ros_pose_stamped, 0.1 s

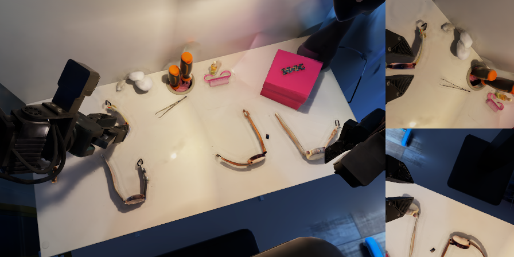R 224 -310 89, -4 10 -99, 93 38 0, 22. L 433 111 62, 30 -42 -86, -76 -65 5, 27. Camera 163 13 698, 33 -9 -94, -27 -96 0
right_pose: {position: {x: 0.2240, y: -0.3095, z: 0.0886}, orientation: {x: -0.558, y: -0.828, z: -0.030, w: 0.043}}
right_gripper: {position: 0.0217}
left_pose: {position: {x: 0.4328, y: 0.1111, z: 0.0623}, orientation: {x: 0.877, y: -0.400, z: 0.230, w: 0.133}}
left_gripper: {position: 0.0275}

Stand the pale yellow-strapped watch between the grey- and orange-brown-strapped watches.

right_pose: {position: {x: 0.2242, y: -0.3098, z: 0.0889}, orientation: {x: -0.557, y: -0.829, z: -0.030, w: 0.043}}
right_gripper: {position: 0.0221}
left_pose: {position: {x: 0.4301, y: 0.1114, z: 0.0380}, orientation: {x: 0.878, y: -0.401, z: 0.225, w: 0.134}}
left_gripper: {position: 0.0270}
